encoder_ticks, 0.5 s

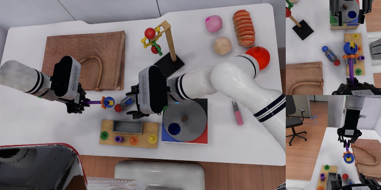R joints 28 84 -112 -96 -81 -65 114, 271 -26 224, -4 78 -62, 99 10 6, 48. L joints -57 -75 124 104 -83 -87 24, 278 127 207, -1 -15 -99, -100 1 0, 9. Camera 134 -204 831, 25 23 -94, 5 -97 -22
2368,3004,770,951,1127,1306,3342,48,1398,1193,3459,3226,1098,1055,2319,9

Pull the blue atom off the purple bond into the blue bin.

2315,3100,756,962,1118,1390,3353,49,1398,1193,3459,3226,1098,1055,2319,0
